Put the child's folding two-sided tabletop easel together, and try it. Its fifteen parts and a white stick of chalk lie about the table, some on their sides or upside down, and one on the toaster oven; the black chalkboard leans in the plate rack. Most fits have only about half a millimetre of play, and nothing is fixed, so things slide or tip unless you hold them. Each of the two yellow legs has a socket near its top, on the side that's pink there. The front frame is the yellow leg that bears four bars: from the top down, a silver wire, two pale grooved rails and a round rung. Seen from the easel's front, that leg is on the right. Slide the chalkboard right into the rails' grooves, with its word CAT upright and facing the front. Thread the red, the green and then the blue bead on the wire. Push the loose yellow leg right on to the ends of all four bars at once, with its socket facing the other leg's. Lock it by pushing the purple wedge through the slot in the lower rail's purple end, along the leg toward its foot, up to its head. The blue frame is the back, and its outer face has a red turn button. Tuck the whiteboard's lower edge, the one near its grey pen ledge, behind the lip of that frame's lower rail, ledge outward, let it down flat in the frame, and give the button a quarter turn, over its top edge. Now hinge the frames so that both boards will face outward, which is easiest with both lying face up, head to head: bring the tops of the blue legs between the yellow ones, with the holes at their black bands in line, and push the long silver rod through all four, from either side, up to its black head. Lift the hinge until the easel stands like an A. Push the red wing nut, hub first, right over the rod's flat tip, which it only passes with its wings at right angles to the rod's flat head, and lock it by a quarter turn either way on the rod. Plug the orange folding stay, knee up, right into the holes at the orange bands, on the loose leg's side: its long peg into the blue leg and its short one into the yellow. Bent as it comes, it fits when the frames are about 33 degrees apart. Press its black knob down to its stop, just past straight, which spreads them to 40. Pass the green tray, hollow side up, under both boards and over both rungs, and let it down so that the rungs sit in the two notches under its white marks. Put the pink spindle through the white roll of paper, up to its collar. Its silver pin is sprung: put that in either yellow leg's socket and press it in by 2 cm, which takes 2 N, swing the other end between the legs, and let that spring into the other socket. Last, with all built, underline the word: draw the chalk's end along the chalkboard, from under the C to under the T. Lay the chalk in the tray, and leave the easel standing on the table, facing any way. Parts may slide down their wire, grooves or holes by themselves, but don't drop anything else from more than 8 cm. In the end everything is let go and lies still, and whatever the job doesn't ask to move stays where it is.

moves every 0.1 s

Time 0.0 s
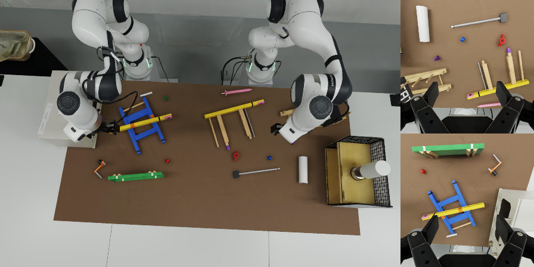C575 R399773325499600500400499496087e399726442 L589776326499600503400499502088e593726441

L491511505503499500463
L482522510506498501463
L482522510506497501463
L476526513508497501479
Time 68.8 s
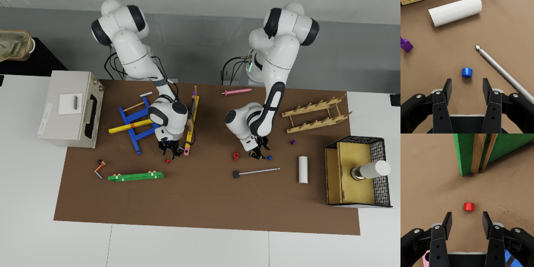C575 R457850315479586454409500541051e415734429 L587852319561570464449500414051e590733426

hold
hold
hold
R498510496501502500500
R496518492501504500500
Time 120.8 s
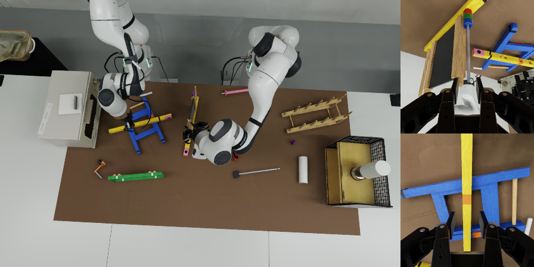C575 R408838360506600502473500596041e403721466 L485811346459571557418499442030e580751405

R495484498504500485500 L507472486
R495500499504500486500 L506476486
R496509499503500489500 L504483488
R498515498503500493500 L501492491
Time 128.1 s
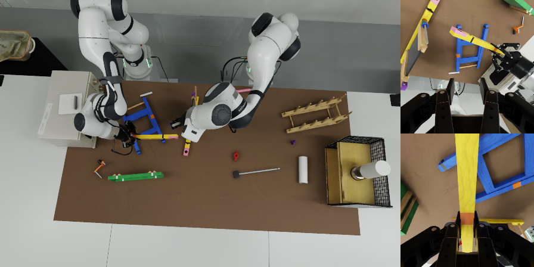C575 R423825334546589505505492600019e397726444 L473772338451585518420464452043e576738420

R534486469514521489490 L488509489474499501500
R536485473515522488490 L488511490473499501500
R535482480516522488490 L487519491473499501500
R534481485516522487490 L486525492473500501500
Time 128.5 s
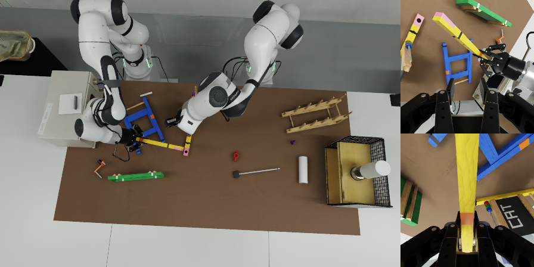C575 R434819329558582505523478595019e397727440 L467774334447585495422450462043e577733429

R532479492517521487490 L485532494475500501500
R531477497518520487490 L485536495477500501500
R529476503519520488490 L490527498484500500500
R528474507519520488490 L495517500490500499500
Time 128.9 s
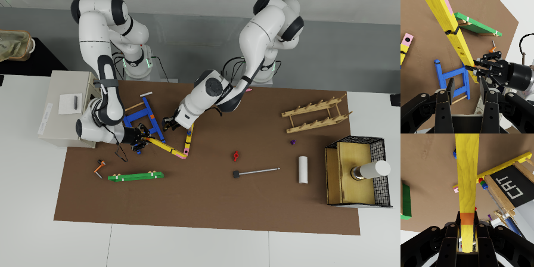C575 R444812329570572505535460585019e397727440 L464783332446582479423442472043e577730435

R525472511520519488490 L497506500494500499500
R522474514519518489490 L497500499496500500500
R514482512516514492490 L497499499
R511486511515512493490 L496500499
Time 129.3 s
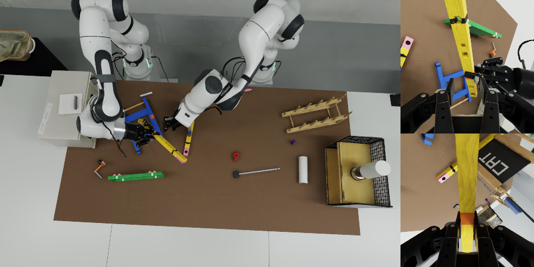C575 R450804332578563504541444572019e398726443 L464784332446581476423442474043e577729437

R509488510515512493490 L496501500
R507489509514511493490 L496501500
R504492508512509495490 L498501500
R501493507511508496490
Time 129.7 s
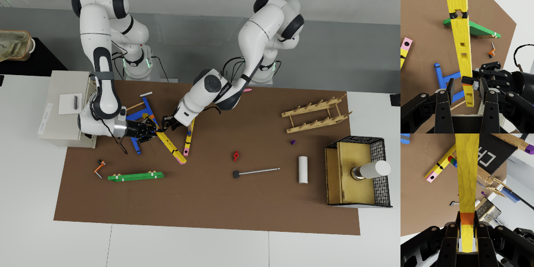C575 R454800334582557504542435563019e398725446 L463784333446581475423441476043e577729437

R499493506511508496490
R498493505511508495490
R498493505511508495490
R498493505511508495490 L498500500
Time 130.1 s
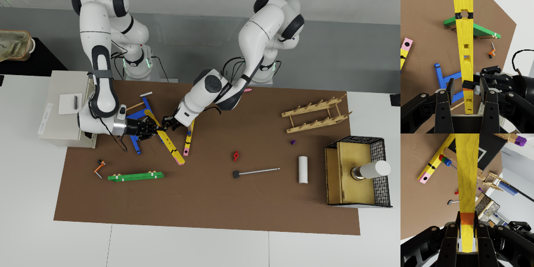C575 R455797336585552503542428556019e398724447 L464784332446581475423441475043e577729437

R498495504510507496490 L498500500
R497497503508505498490
R496499502506504499490
R496501501505503500490
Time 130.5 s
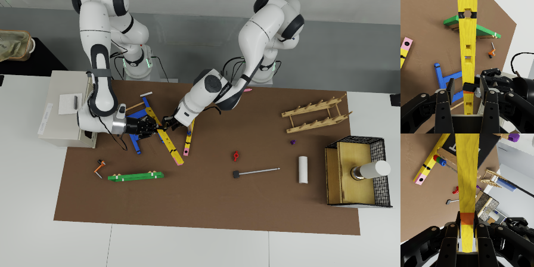C575 R455796337586550503542426552019e399724448 L463784333446581475423441475043e577729437

R496501500505503500490
R496502500505503500490
R496501500504502500490
R498501500
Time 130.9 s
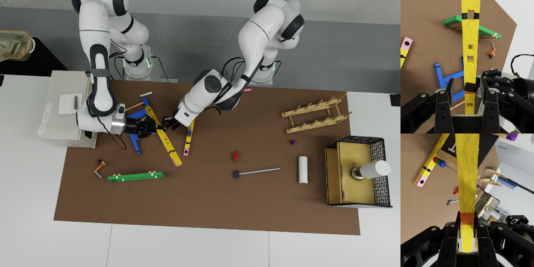C575 R454796337586550503543424548019e398724448 L463784332446581476423441475043e577729437

hold
hold
R502501499
hold
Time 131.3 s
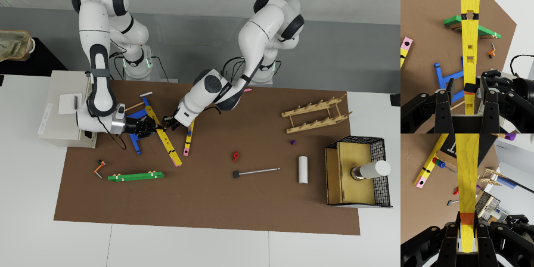C575 R454796337586550503543423548019e398724448 L463784332446581475423441475043e577729437

hold
R499501498
R499501498
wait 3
L493509498
L488515497501499500500
L486517496
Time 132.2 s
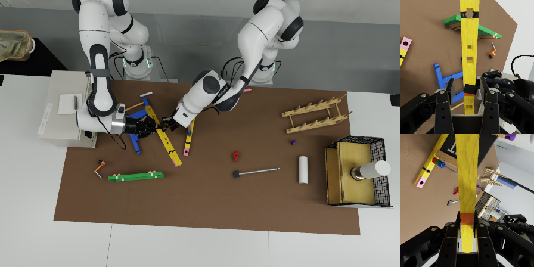C575 R454796337586550503543423548019e398724448 L462785332447581475423442475043e577730436

L485518494
L488515493
L490513493
L493509494
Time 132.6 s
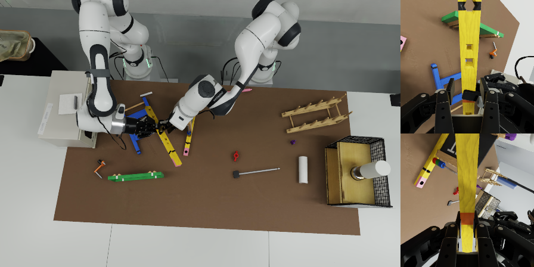C575 R454796337587550503543423547019e398724448 L458791331446581476423442474043e575732431

L494507495
L495506495
L496506495
L496507495
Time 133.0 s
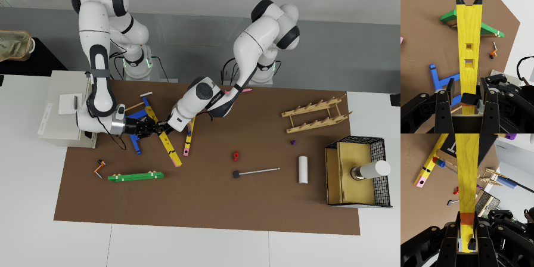C575 R454796336587550503543423548019e398724448 L456793331446581476423441474043e574733429

L497506495
L499504496
L500502496
L501500497
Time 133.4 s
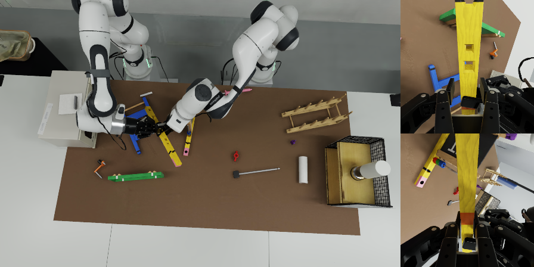C575 R454796336586550503543423548019e398724448 L455795330446581477423441474043e574734428

L502499497
L502499497
L502499497
L502500498
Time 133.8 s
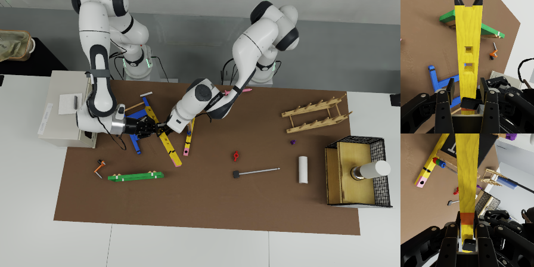C575 R454796336586550503543423548019e398724448 L455795329446581476423441474043e574734428

hold
hold
L501499501500500500460
L501499501500500500460
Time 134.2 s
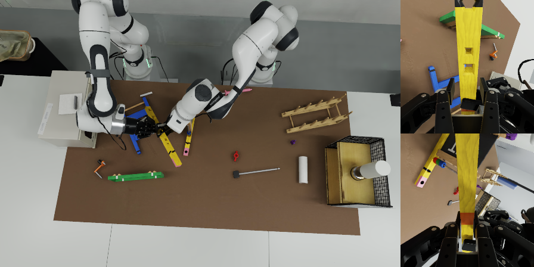C575 R454796336586550503543423548019e398724448 L455795329446581476424441474034e573734428

L501499501500500500460
L501500501500500500474
L501500501500500500476
L501500501500500500476
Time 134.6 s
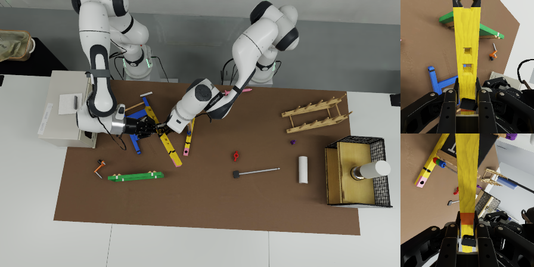C575 R454796336586550503543423548019e398724448 L455795329446581476424441474024e573734428

L501500501500500500476
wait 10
R500500500500500500515
R500500500500500500515
R500500500500501500515
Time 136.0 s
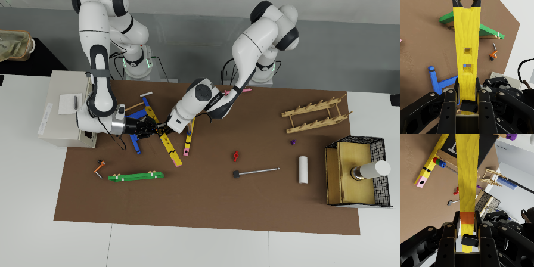C575 R454796336586550503543423548030e398724448 L455795329446581476423441474024e573734428

R500500501500501500508
hold
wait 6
R489493501
R477487500
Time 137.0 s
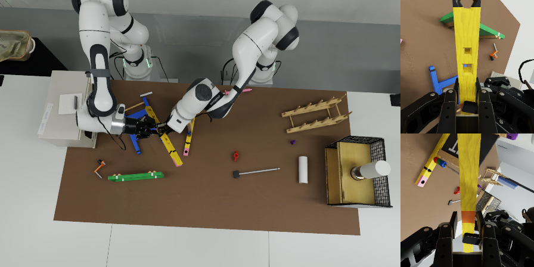C575 R453796336586551502544424548034e398724449 L455795329446581476424441473024e574734428

R468481500
R464478502
R473483502
R483489502502497500500
